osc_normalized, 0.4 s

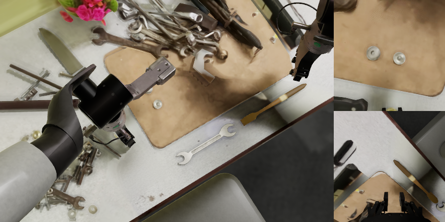R 320 -357 90, 0 0 -100, -71 70 0, 22. L 406 46 11, 0 0 -100, -97 -25 0, 24. Camera 188 49 941, 21 -13 -97, -51 -86 0

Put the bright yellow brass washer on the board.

[0.000, 0.000, 0.000, 0.000, 0.000, 0.000, 0.38, 0.002, 0.003, 0.149, 0.005, 0.005, 0.001, 0.66]
